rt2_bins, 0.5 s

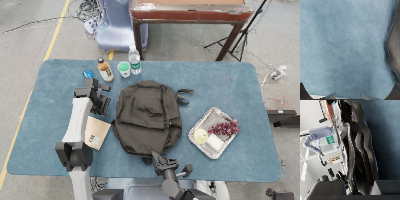R 262 -23 90, 91 25 -32, -35 11 -93, 9. L 479 270 30, 13 -2 -99, -27 -96 -1, 50. Camera 200 -17 885, 39 1 -92, -1 -100 -1

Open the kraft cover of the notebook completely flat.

0 127 127 126 126 128 128 255 128 128 126 127 129 128 84
